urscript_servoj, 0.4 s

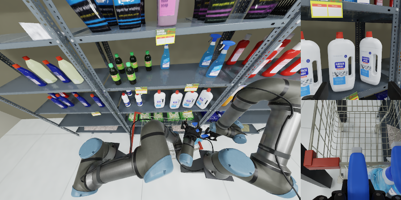R joints -110 -140 -140 -8 120 -124, 255 -493 -485, -9 58 -81, 99 16 0, 29. L joints -165 -154 -87 57 144 -4, 276 -287 -190, 93 -36 -3, -36 -93 0, 87. Camera -81 -12 479, 65 11 -75, 9 -99 -7
servoj([-1.9130, -2.4521, -2.4521, -0.1462, 2.0898, -2.1678]) # right
rq_move(171) # right
servoj([-2.8749, -2.6918, -1.5201, 0.9866, 2.5149, -0.0674]) # left
rq_move(0) # left

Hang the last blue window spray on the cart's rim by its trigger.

servoj([-1.8920, -2.4933, -2.4605, -0.0785, 2.0983, -2.1270]) # right
rq_move(255) # right
